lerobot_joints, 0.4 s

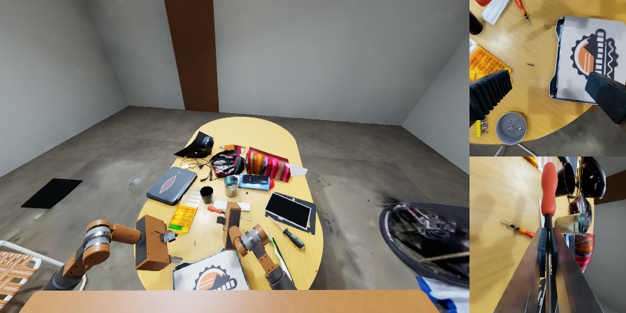R joints 110 -104 -126 -88 -20 66 -49, 470 25 133, 75 18 -63, 66 -12 75, 4. L joints -90 -71 132 -143 -23 100 8, 315 218 165, 20 -43 -88, -91 -42 0, 88. Torso joints 261. Base. Camera 55 -1 820, 78 -1 -63, 0 -100 1
{"right_j1.pos": 110.2, "right_j2.pos": -103.9, "right_j3.pos": -125.8, "right_j4.pos": -87.6, "right_j5.pos": -20.1, "right_j6.pos": 65.7, "right_j7.pos": -48.8, "right_grip.pos": 5, "left_j1.pos": -89.6, "left_j2.pos": -70.8, "left_j3.pos": 131.6, "left_j4.pos": -142.5, "left_j5.pos": -23.0, "left_j6.pos": 100.2, "left_j7.pos": 8.2, "left_grip.pos": 100, "t1.pos": 261.0, "forward.pos": 0.0, "left.pos": 0.0, "turn_left.pos": 0.0}

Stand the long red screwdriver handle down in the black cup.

{"right_j1.pos": 117.4, "right_j2.pos": -104.4, "right_j3.pos": -128.6, "right_j4.pos": -83.4, "right_j5.pos": -17.9, "right_j6.pos": 65.3, "right_j7.pos": -70.7, "right_grip.pos": 0, "left_j1.pos": -89.7, "left_j2.pos": -70.8, "left_j3.pos": 131.6, "left_j4.pos": -142.5, "left_j5.pos": -23.0, "left_j6.pos": 100.2, "left_j7.pos": 8.2, "left_grip.pos": 100, "t1.pos": 261.0, "forward.pos": -0.1, "left.pos": 0.0, "turn_left.pos": 0.0}
